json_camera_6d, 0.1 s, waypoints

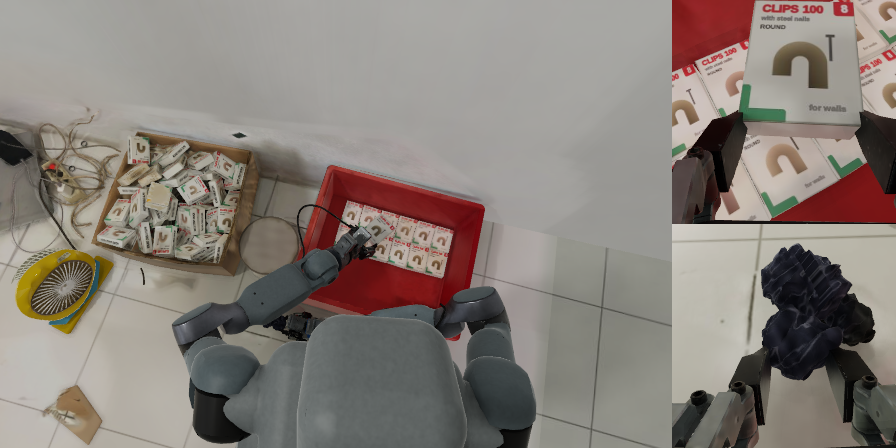R -170 318 1374, -72 6 69, 21 -93 30, 34. L 111 43 1422, 52 -26 82, 70 68 -22, 63. Camera 1466, 0 -31 -95
{"right": {"position": [-0.170, 0.318, 1.374], "rotation": [-0.662, -0.358, -0.659, 0.208, -0.932, 0.298], "gripper": 0.034}, "left": {"position": [0.111, 0.043, 1.422], "rotation": [0.499, -0.684, -0.533, 0.696, 0.682, -0.224], "gripper": 0.063}}

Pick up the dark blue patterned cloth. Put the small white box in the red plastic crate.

{"right": {"position": [-0.170, 0.328, 1.398], "rotation": [-0.663, -0.361, -0.656, 0.208, -0.931, 0.301], "gripper": 0.000}, "left": {"position": [0.123, 0.041, 1.461], "rotation": [0.494, -0.682, -0.539, 0.698, 0.681, -0.222], "gripper": 0.022}}
